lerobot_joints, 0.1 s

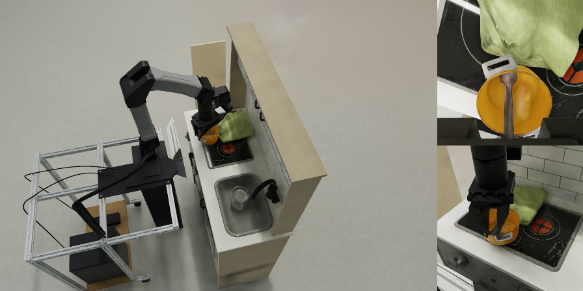R joints 8 88 56 -58 -1 -16, 209 19 60, 1 1 -100, 41 -91 0, 21. Camera 103 -773 1135, 14 55 -82, 97 -23 0
{"j1.pos": 8.0, "j2.pos": 87.6, "j3.pos": 56.1, "j4.pos": -57.8, "j5.pos": -0.6, "j6.pos": -16.2, "grip.pos": 28}

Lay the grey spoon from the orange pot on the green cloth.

{"j1.pos": 7.9, "j2.pos": 87.1, "j3.pos": 56.3, "j4.pos": -58.3, "j5.pos": -0.7, "j6.pos": -16.3, "grip.pos": 0}
